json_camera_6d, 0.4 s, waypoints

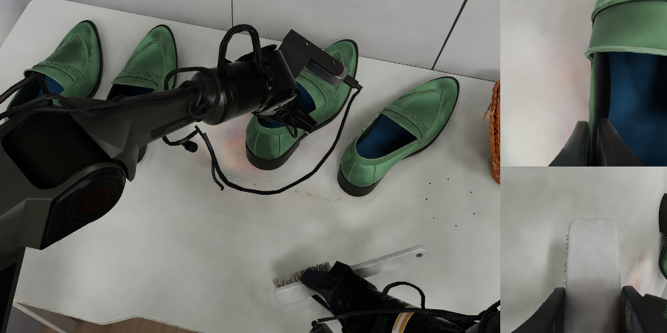R 91 169 704, -68 -19 71, -41 -70 -58, 31. L 27 -103 801, 3 -1 100, 82 58 -2, 4. Camera 763, 0 -48 -88
{"right": {"position": [0.091, 0.169, 0.704], "rotation": [-0.607, 0.684, -0.405, -0.407, -0.705, -0.581], "gripper": 0.031}, "left": {"position": [0.027, -0.103, 0.801], "rotation": [0.575, -0.818, -0.031, 0.818, 0.575, -0.019], "gripper": 0.004}}

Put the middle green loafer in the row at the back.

{"right": {"position": [0.091, 0.169, 0.704], "rotation": [-0.607, 0.684, -0.405, -0.407, -0.705, -0.580], "gripper": 0.000}, "left": {"position": [-0.087, -0.070, 0.712], "rotation": [0.860, -0.509, -0.028, 0.492, 0.844, -0.216], "gripper": 0.000}}
